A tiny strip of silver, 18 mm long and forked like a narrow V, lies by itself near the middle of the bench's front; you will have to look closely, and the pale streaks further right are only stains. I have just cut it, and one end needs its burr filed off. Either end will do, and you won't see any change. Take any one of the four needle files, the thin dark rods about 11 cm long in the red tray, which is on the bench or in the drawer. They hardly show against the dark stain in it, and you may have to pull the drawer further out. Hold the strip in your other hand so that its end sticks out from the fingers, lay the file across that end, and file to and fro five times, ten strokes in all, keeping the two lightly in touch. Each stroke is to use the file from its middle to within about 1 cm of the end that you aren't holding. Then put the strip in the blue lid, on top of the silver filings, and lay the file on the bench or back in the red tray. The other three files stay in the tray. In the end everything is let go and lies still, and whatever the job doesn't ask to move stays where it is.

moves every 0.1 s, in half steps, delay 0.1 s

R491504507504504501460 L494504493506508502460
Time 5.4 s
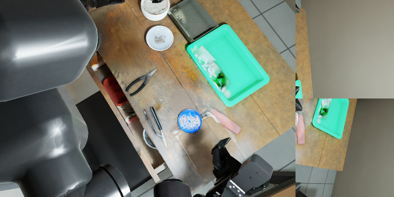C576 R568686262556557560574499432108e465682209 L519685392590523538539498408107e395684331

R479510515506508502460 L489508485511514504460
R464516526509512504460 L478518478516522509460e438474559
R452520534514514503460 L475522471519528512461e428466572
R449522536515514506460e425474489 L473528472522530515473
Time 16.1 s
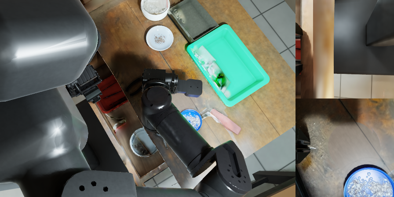C576 R510741310500600501492501400004e537654238 L450761317500600500447500585026e392673368

R501504496 L535526520501522498500
R501504496 L541542527501516496500
R501504498 L539556526503510497500
R501498498 L529562520
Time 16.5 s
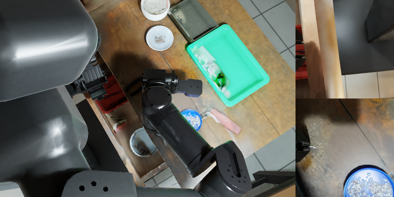C576 R510741310500600501492501400002e537654238 L455768321500600499458501591016e398675369

R501492496e507488505 L523556513
R501492496e509486506 L515542510
R504488500 L512534507
R502488501 L510530502
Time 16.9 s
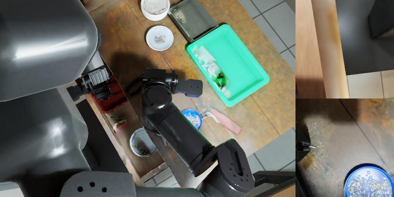C576 R510740310500600501492501400002e538652238 L457778323499600500460500592016e403677366

R503488499 L508526501
R503490499 L511520504
R502492501 L511514504
R502490501 L511510504
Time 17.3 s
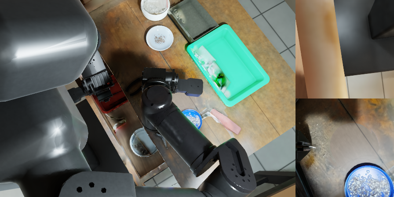C576 R510738310500600501493501400002e539651238 L457783323499600500460500592016e405679364

R502488501 L510508502
R504486500e509484506 L512506503
R504486500e510482506 L510506502
R504488501 L512506503
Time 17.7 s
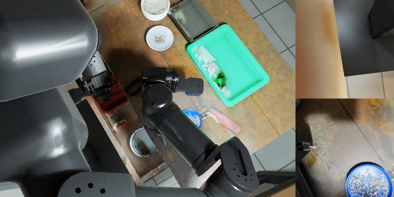C576 R510736310500600500492500400002e540650239 L457785323499600500460500592016e406679364

R500490500 L510506502
R500494500 L512502503
L512500503
L512498503
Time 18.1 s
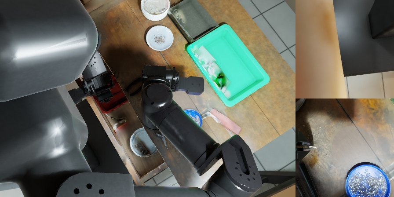C576 R510734310500600501492501400002e541648239 L457786323499600500460500592016e406679363

L510498502
L510498502
L508500501
L506500500
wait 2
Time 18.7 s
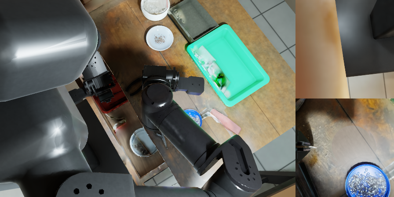C576 R510734310500600501492501400002e541648239 L458786323500600500460500592016e407679363

hold
L502502501
L500504500
L500506500
L500508500
L500508500
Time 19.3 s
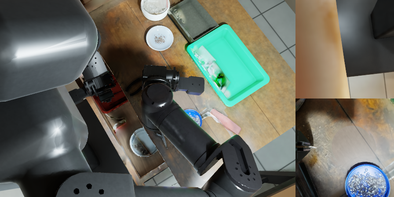C576 R510734310500600501492501400002e541648239 L459787323500600500459500591016e407680363

L498506499
Re505490509 L498506499
L500500500
R500500500
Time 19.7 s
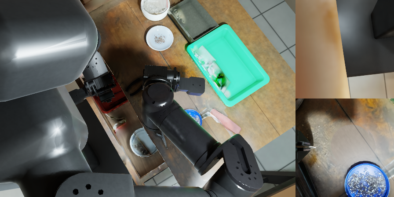C576 R511734310500600500492500400002e541647239 L459788323500600500459500591016e407680363

hold
hold
R501498498501492496499 L500500500500500500485
R504492500503486493499 L500500500500500500485
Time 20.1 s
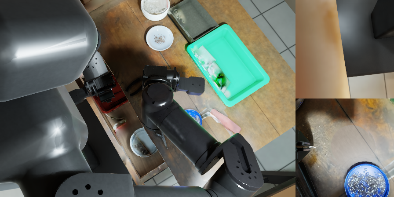C576 R511734310500600501493501400002e542647239 L459788323500600500460500591012e407680363

R506488500506476490499 L497500501500500500493
R509486499508468486499
R510484496507466483499
R510484496507464483499
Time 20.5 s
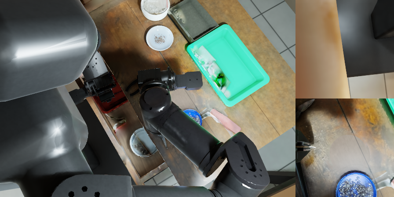C576 R512731310508599506513505401002e544643239 L459788323500600500459500591005e407680363

R510484497509464484499 L498494499
R512484496509466484499 L498488499
R510484496507466483499 L496466499499500504497
R510484497506470485499e507482483 L495454496497500507497
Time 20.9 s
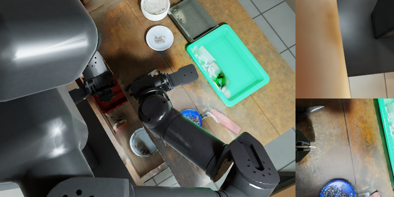C576 R513728310517597516539508408002e546637238 L459786323500600500460500591005e407679364

R507490499504482491499e504492484 L501466498
R506498496 L504472500
L500470500499500502497
L497472497497500503497
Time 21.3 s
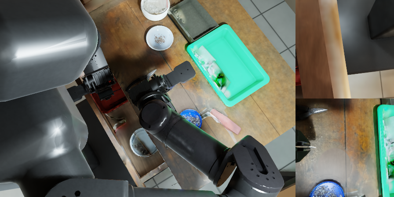C576 R514726310520596520549508413002e547635237 L459778323497600499459499591005e405678366

L497478497
L496484499499500504497
L495486496
L498488499
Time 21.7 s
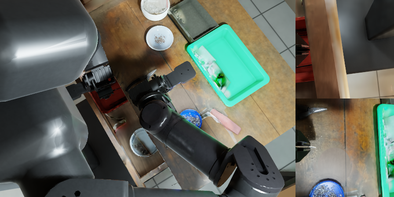C576 R514726310521596520549508413002e547635237 L458774323495600498459500591005e404677367

L498488499
L496490499
L497490497
L495492496
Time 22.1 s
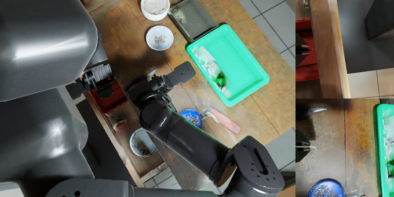C576 R514726310521596520549508413002e547635237 L458772323495600498459500591005e404676368

L494496498
L494500498
L496500499
L497500497
L497500497
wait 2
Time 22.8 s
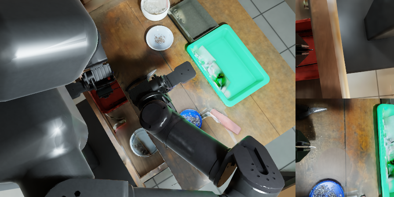C576 R514726310521596520549508413002e547634237 L458771323495600498459500591005e404676368

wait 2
R502498501503492497499 L497488497496500505497
R502494501505484493499 L495474496490498509497
R506490500504476489499 L499452497485498511497
R506490500508472486499 L496436500481498514497
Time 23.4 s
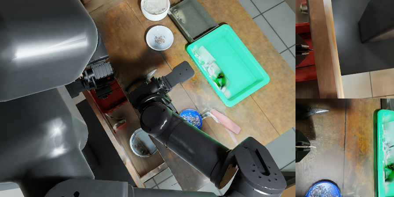C576 R514726310522595524557508418002e547633236 L456767321489599491459503591005e404676369

R507492499506480490499 L501452503486498507497
R506494496504480491499 L497454501487498506497
R508490501505474487499 L484440491481496510497
R506492500504482491499 L492456499487498506497
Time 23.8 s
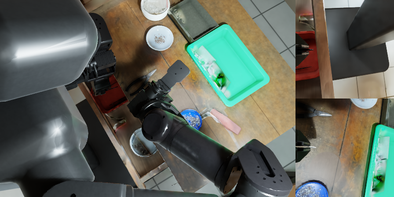C576 R515724310524591532571506430002e548629235 L453756319481596478456512589005e403673373

R506492500504480489499e502492484 L483466493487498495497
R506488500508470486499e502488479 L468458478481494488497
R507488499508468486499 L463454479483494483497
R511488500509468484499 L471452482487494478497
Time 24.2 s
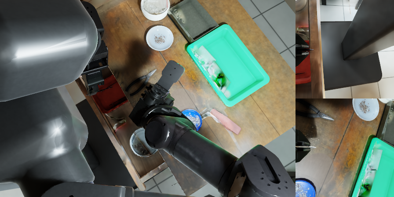C576 R516722310525588541583502445002e549626232 L449747316486593466455525586005e396667378

R510490502509468484499 L487448488492496471497
R509490499507468483499 L500448496494498465497
R507492499507468483499 L531458493495498464497
R507494499509468484499e501488477 L554470494496496466497
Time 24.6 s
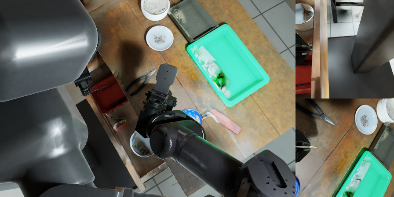C576 R517720310523582552594495466002e550621230 L449737314509591460460540583005e385657383

R508496497508472486499e499492476 L569482493497496469497
R510498497505476487499 L571490496498498473497
R508498501504478489499 L568492491497498475497
R508498501504480489499 L572494497499498476497
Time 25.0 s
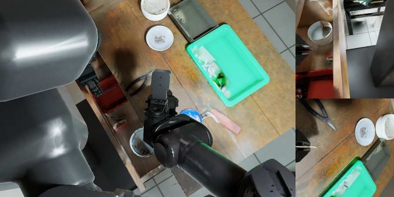C576 R518719310519577561598487486002e550619227 L462733312529586458468550581005e384657382

R509498499504478489499 L575494496497498475497
R509498499504478489499 L574494498497496475497
R511498500505480487499e499496482 L572494497499496476497
R509498499507478488499e497498481 L575492496500498474497
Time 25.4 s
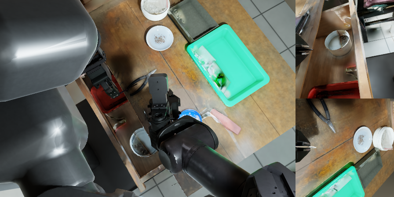C576 R518718310514574566598480502002e550616226 L477732311544579458476556580005e387662379

R508498501506480490499 L571492494497498475497
R509498499504480489499 L566494492498498478497
R506498500504480489499 L559494492499498480497
R508498501504484491499 L551492492499498482497
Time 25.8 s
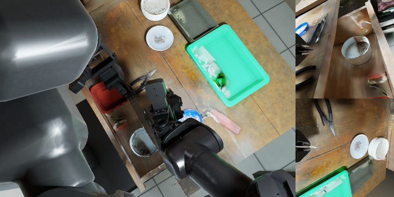C576 R519718310508570571595472516002e550615223 L490731309557570457485560579005e390667375

R506500500503488493499 L538494496499498487497
R506498500505486493499e498500488 L525490491499500491497
R504498501505484493499e498500488 L520488487499500493497
R508498501504486491499 L518486488
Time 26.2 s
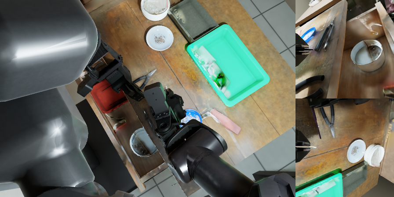C576 R519718310503568573591467526002e550614222 L497730307563565457490562578005e392670373

R506500500503488493499 L515488489500500496497
R506500500502490494499 L512490492
R504500501501494496499 L507494494
R504498501504490495499 L506494496
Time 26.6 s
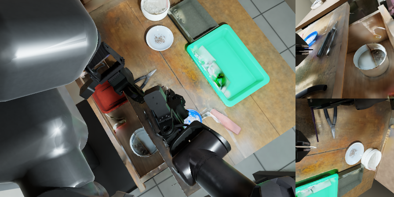C576 R520717310500566575587463532002e550613222 L499728305564563457491562578005e393671372

R504498501505484493499 L505492493
R506500500504482491499 L504490491
R506498502504484491499 L504492491
R504498501504484491499 L502494494
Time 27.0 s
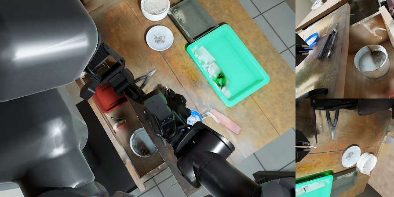C576 R520717310495564576581458540002e550613222 L500727304565563457491562578005e394672371

R504498500504482491499e499500493 L501496496
R504500500502488494499e499502493
R507500503
hold
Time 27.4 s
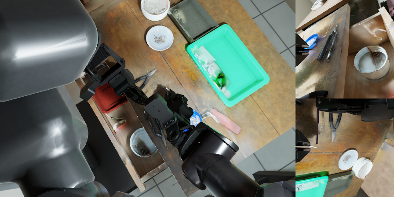C576 R521717310491563577575454547002e550612221 L500727304565563457491562578005e394672371

hold
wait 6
L506498502
L511494504
L514492508
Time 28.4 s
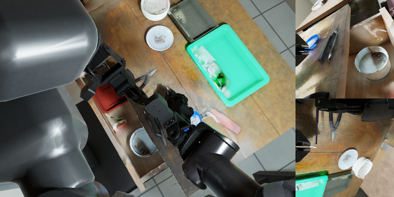C576 R521717310491563577575454547002e550612221 L500726304565563457491562578005e395672371

L517490511
L514492508
L510492506
L506496502
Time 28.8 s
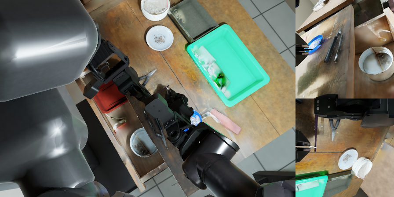C576 R521717310491563577575454547002e550612221 L503724305565563457491562578005e397672372

hold
L501498498
hold
L499498497
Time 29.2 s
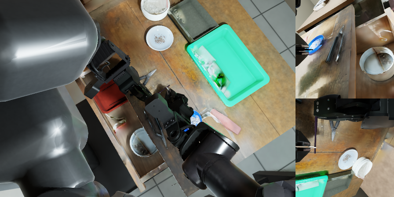C576 R521717310491563577575454547002e550612221 L504724305565563457491562578005e397672372

L499498497
L500498496
L500498496
L500498496
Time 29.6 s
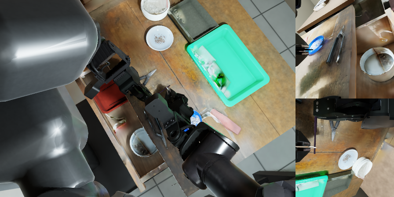C576 R521717310491563577575454547002e550612221 L504723305565563457491562578005e397673372

L499498497
L499498497
L498498495
L500500500
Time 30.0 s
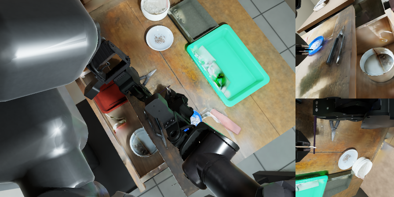C576 R521717310491563577575454547002e550612221 L504723304565563458491562578005e397673371

hold
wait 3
L504496501
L507492503
L522486511
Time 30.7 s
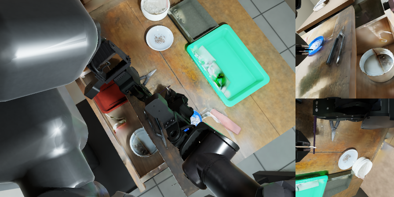C576 R521717310491563577575454547002e550612221 L504723304564563457491562578004e398673372

L531480519
L539476522
L539478522
L530482516
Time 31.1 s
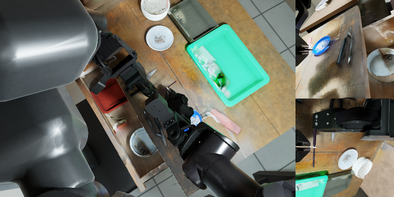C576 R521717310491563577575454547002e550612221 L509720308564563457491562578004e402673373

L523484512
L506496500
L494502493
L478510485
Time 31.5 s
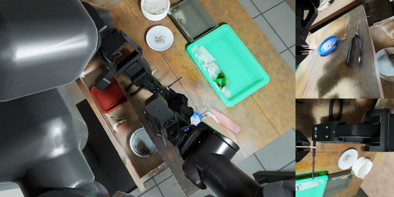C576 R521717310491563577575454547002e550612221 L513718310565563457491562578004e404673374

L465518475
L460522471
L459522473
L468518478
